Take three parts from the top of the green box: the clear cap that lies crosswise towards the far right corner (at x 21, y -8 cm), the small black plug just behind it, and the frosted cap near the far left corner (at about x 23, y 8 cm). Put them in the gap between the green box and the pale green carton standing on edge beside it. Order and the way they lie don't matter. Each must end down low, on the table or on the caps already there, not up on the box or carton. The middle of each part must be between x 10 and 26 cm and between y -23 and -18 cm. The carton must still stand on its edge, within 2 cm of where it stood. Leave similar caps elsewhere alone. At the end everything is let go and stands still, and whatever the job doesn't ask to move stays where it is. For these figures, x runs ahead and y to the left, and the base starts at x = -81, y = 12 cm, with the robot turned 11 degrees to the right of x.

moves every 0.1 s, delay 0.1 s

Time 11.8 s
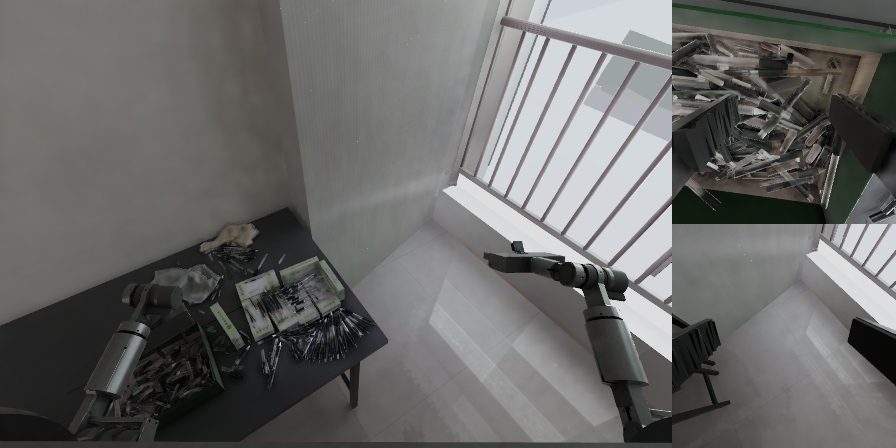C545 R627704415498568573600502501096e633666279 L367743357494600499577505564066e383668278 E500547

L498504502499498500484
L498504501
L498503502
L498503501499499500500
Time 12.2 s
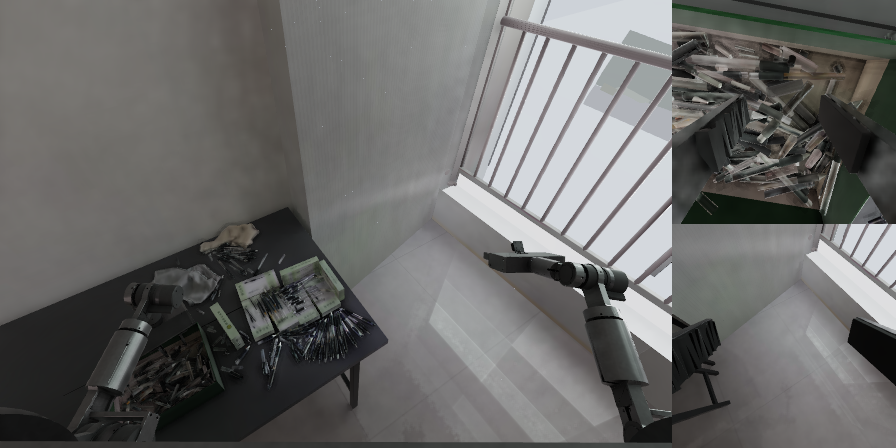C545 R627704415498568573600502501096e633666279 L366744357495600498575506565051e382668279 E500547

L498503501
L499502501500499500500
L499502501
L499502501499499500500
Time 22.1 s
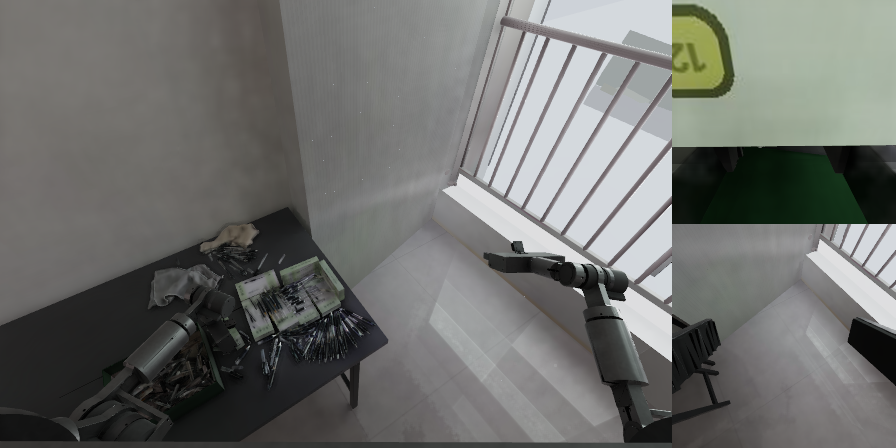C545 R627704415498568573600502501096e633666279 L402757367500600500566500425045e386664289 E500547

hold
hold
hold
hold
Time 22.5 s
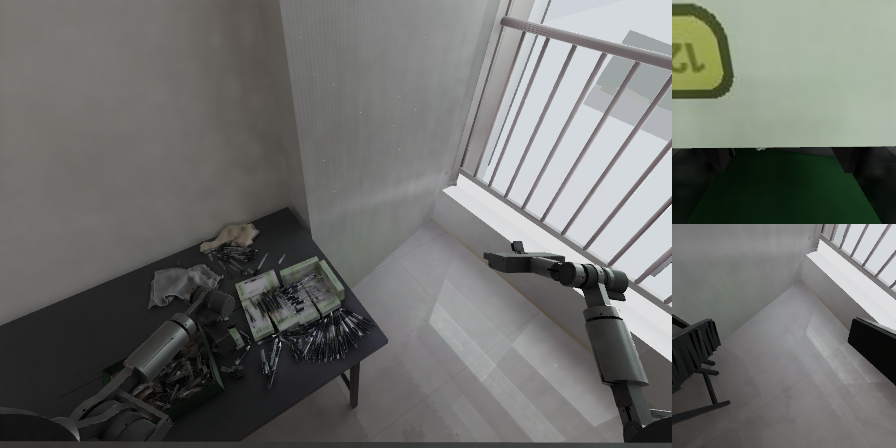C545 R627704415498568573600502501096e633666279 L402757367500600500566500425048e386664289 E500547

hold
L500494500
L500488500
L500489500
L500489500
L500488500
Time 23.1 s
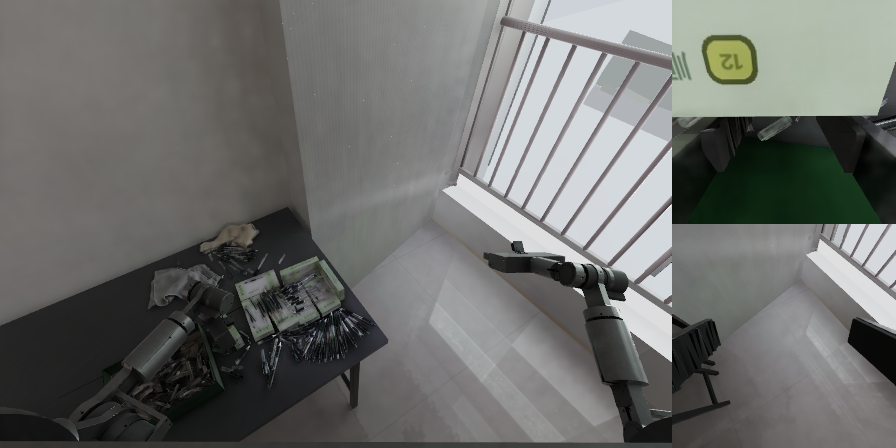C545 R627704415498568573600502501096e633666279 L402752367501600500566500425048e386665288 E500547

L500489500
L498489499500500500495
L497488498500500500495
L497487497501500500495
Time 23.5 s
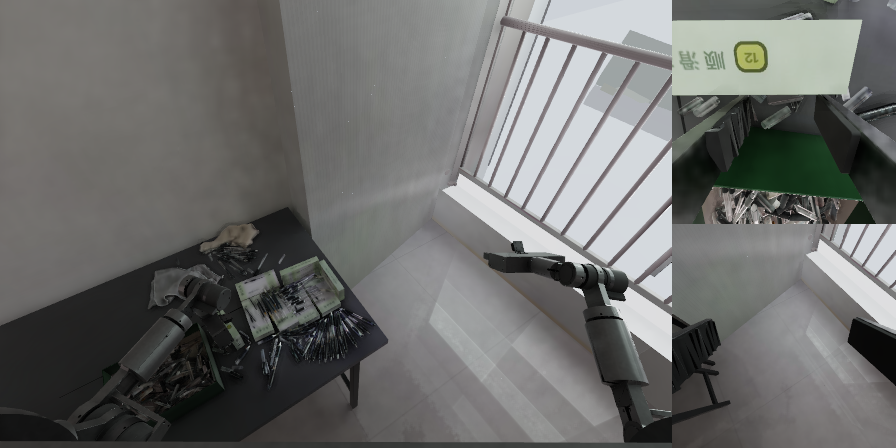C545 R627704415498568573600502501096e633666279 L402747366500600500566500425044e386665288 E500547

L496487497501500500495
L497491498500500500495
L497491499500500500495
L496488498500500500495
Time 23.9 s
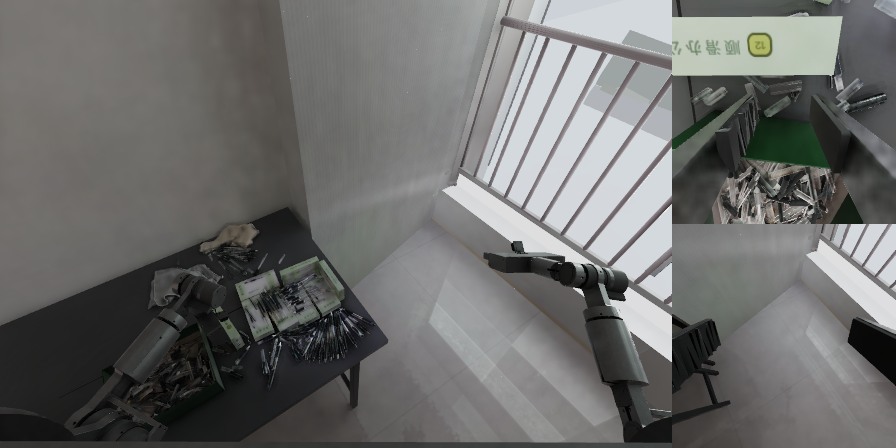C545 R627704415498568573600502501096e633666279 L400742366500600501566500425037e385665286 E500547

L496487498500500500495
L497488498500500500495
L498491498500500500495
L497490498500500500495
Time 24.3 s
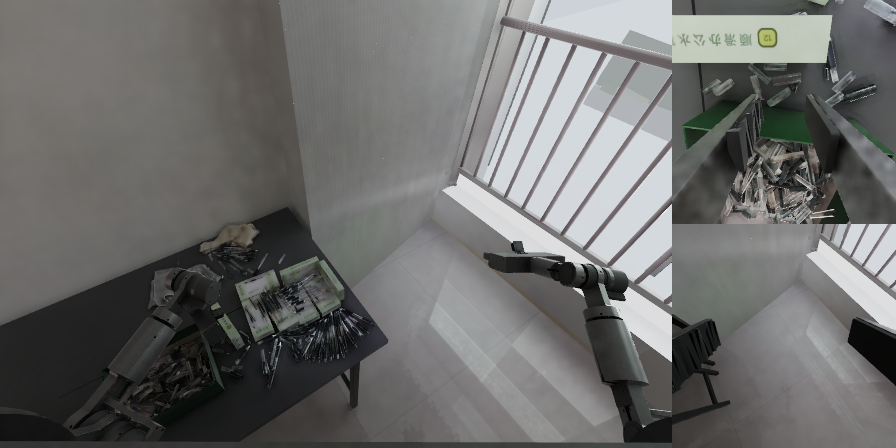C545 R627704415498568573600502501096e633666279 L399736365500600500566500425030e384666285 E500547

L496488498500501500495
L496488498500501500495
L496488498500500500495
L497490498500500500495
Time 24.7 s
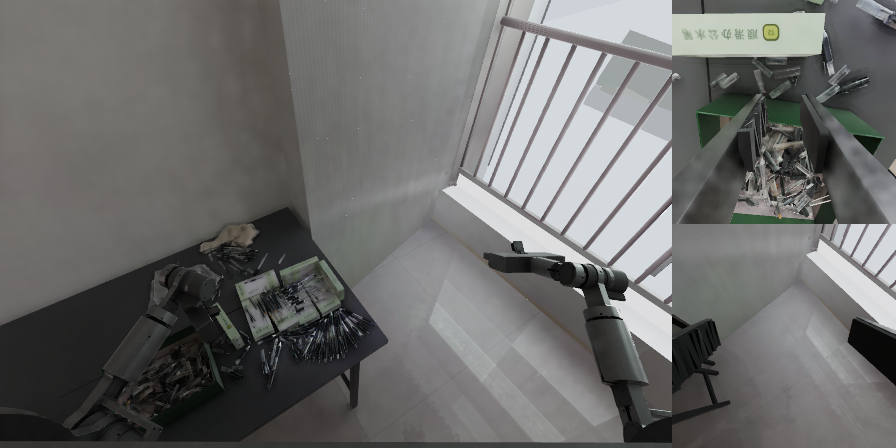C545 R627704415498568573600502501096e633666279 L397731364500600500566500425023e383666285 E500547

L499495499500500500495
L500499500500500500495
hold
hold
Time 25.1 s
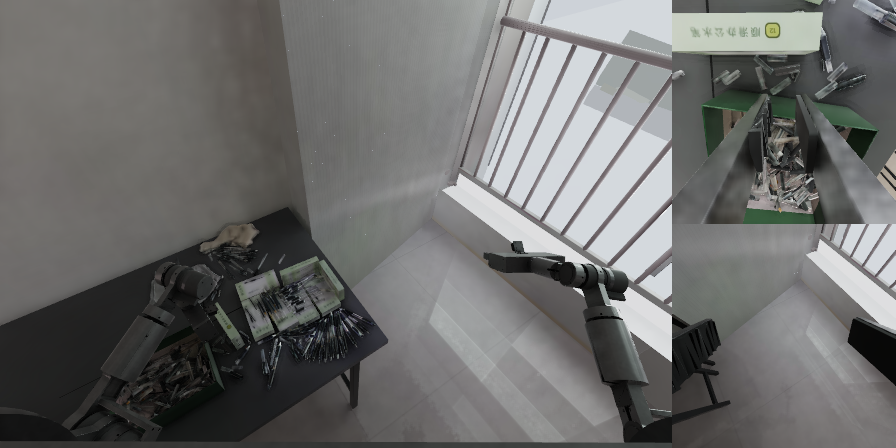C545 R627704415498568573600502501096e633666279 L397729363500600500566500425016e383666285 E500547

hold
L499501500500498500500e500500500
L494503501500492500500e500500499
L488505502500485500500e500501499
L483507502500479500500e499501498
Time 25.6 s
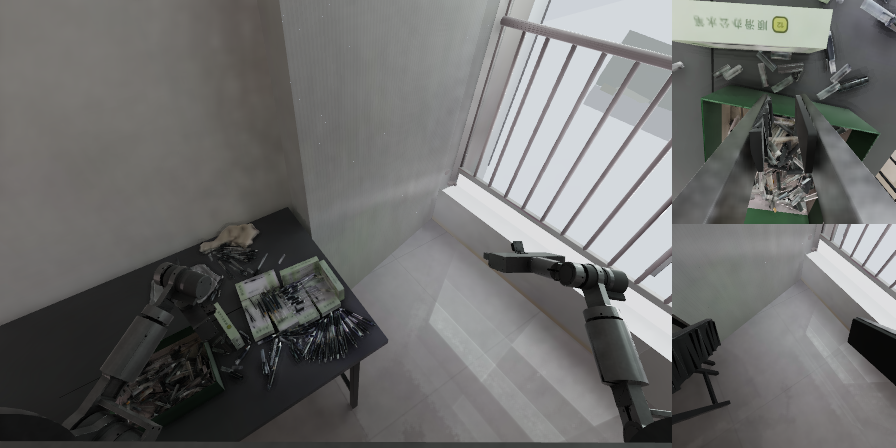C545 R627704415498568573600502501096e633666279 L395730364500600500573500431016e383666284 E500547

L478509502500473499500e499501497
L475511501500469499500e499502496
L473512499500467500500e499502496
L472513497500466500500e499502495
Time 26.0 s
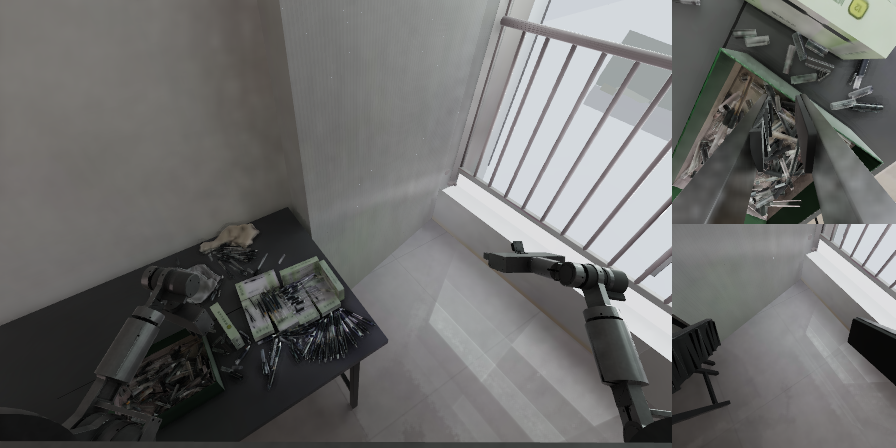C545 R627704415498568573600502501096e633666279 L385734364501600501595499469016e383666283 E500547

L472514495500466500500e500502496
L474514494499467500500e500501496
L476513493499470500500e500501497
L478511493500473500500e500501497
